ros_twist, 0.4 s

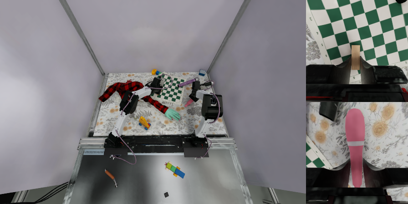R 406 -369 23, 44 -37 -81, -75 -66 -11, 36. L 495 -43 23, 58 -41 -70, -57 -82 1, 25. Camera -184 5 957, 51 1 -86, 0 -100 -2

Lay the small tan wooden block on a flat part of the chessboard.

right_twist: {linear: {x: -0.001, y: 0.001, z: 0.001}, angular: {x: 0.00, y: 0.00, z: 0.00}}
right_gripper: {position: 0.000}
left_twist: {linear: {x: 0.000, y: 0.000, z: -0.004}, angular: {x: -0.01, y: 0.00, z: 0.00}}
left_gripper: {position: 0.000}
